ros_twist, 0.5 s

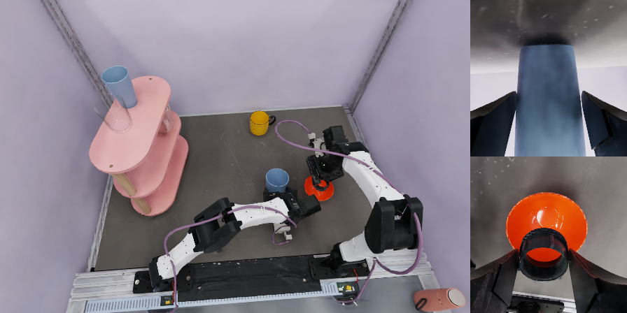R 289 -291 113, 28 7 -96, 23 -97 0, 56. L 281 -125 60, 65 6 -76, -4 100 5, 73. Camera -138 42 972, 55 -2 -84, -7 -100 -2

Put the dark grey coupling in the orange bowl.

right_twist: {linear: {x: 0.005, y: -0.002, z: -0.009}, angular: {x: 0.00, y: -0.01, z: -0.01}}
right_gripper: {position: 0.015}
left_twist: {linear: {x: -0.002, y: 0.000, z: -0.004}, angular: {x: 0.00, y: 0.01, z: 0.00}}
left_gripper: {position: 0.089}
